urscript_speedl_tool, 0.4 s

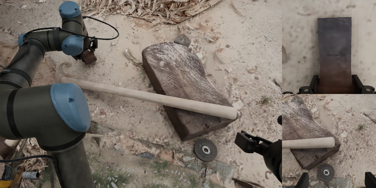R 300 571 116, 12 86 50, 97 1 -24, 87. L -263 958 599, 0 100 -1, 80 0 60, 56. Camera 1001, 0 92 38, 100 0 0

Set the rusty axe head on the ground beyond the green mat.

speedl(in_tool([0.000, 0.000, 0.000, 0.00, 0.00, 0.00]), a=5) # right
rq_move(1) # right
speedl(in_tool([-0.001, 0.000, 0.010, 0.00, 0.00, 0.00]), a=5) # left
rq_move(209) # left
